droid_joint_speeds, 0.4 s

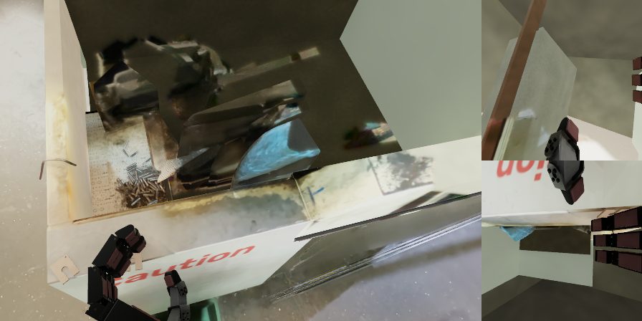R joints 117 -79 -146 -85 -13 6 -48, 451 -94 9, 60 16 -78, 72 32 62, 73, tips -29 89 164, -20 163 188, -18 189 166, -16 209 138. L joints 82 38 157 107 111 -53 127, 355 488 87, 79 1 -61, -61 -2 -79, 122, tips -34 -91 164, 69 -223 214, 64 -250 188, 61 -267 155. Camera 289 -115 700, 44 -25 -86, -26 -95 14

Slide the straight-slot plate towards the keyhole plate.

[-0.01, -0.02, 0.00, 0.01, -0.01, 0.00, -0.01, 0.38, 0.000, 0.000, 0.000, 0.000, 0.000, 0.000, 0.000, 0.000, 0.000, 0.000, 0.000, 0.000, 0.00, 0.00, 0.00, 0.00, 0.00, 0.00, 0.00, 0.00, 0.000, 0.000, 0.000, 0.000, 0.000, 0.000, 0.000, 0.000, 0.000, 0.000, 0.000, 0.000]
